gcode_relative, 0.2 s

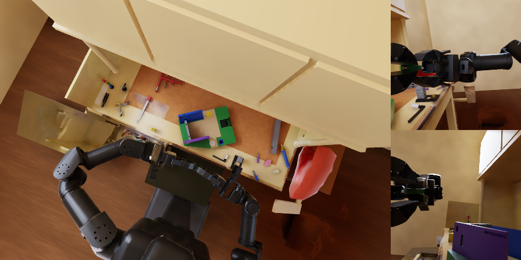R 344 -5 153, 19 96 19, 11 17 -98, 28. L 349 29 161, 7 -99 -15, 12 16 -98, 9. Camera 413 46 1126, 11 4 -99, 38 -93 0

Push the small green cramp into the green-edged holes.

T1 G91 G1 X0.1 Y2.3 Z0.4 A0.0 B0.0 C0.0 S27.0
T2 G91 G1 X0.0 Y0.0 Z0.0 A0.0 B0.0 C0.0 S0.0
